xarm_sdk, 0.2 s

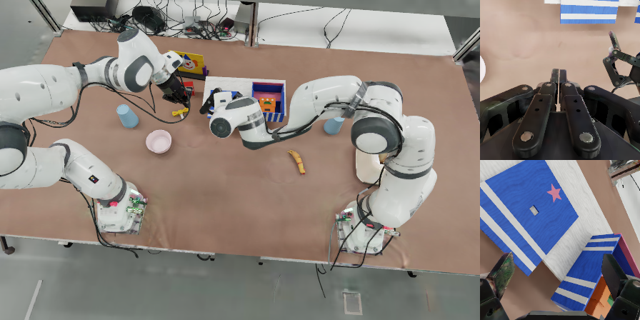R 395 73 209, 73 -2 -68, 57 -53 63, 85. L 328 243 285, 0 -34 -94, 4 -94 34, 0. Camera -292 -4 1190, 40 2 -92, 8 -100 2
right.set_servo_cartesian([395.0, 73.3, 208.6, 137.4, -22.1, 66.3])
right.set_gripper_position(850)
left.set_servo_cartesian([328.3, 243.4, 285.0, 160.2, 0.6, 2.1])
left.set_gripper_position(2)

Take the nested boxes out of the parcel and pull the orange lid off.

right.set_servo_cartesian([403.5, 37.6, 226.2, 149.8, -22.0, 55.7])
right.set_gripper_position(849)
left.set_servo_cartesian([328.1, 243.6, 285.0, 160.2, 0.6, 2.1])
left.set_gripper_position(4)
